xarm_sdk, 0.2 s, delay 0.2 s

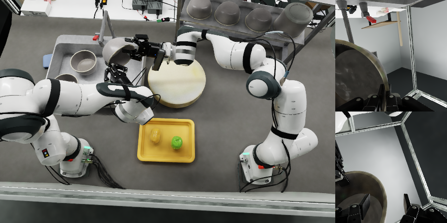R 434 218 428, -15 91 39, 33 -32 89, 60. L 374 309 363, 78 62 12, -63 77 12, 8. Camera -190 7 1220, 35 0 -94, 4 -100 1
right.set_servo_cartesian([434.2, 218.4, 428.0, 66.5, -14.9, -164.5])
right.set_gripper_position(573)
left.set_servo_cartesian([374.3, 308.7, 363.2, 46.2, 80.2, 85.2])
left.set_gripper_position(80)

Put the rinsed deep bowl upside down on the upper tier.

right.set_servo_cartesian([432.4, 219.4, 426.1, 67.2, -14.7, -164.2])
right.set_gripper_position(571)
left.set_servo_cartesian([374.2, 309.1, 363.5, 46.7, 80.4, 85.6])
left.set_gripper_position(0)
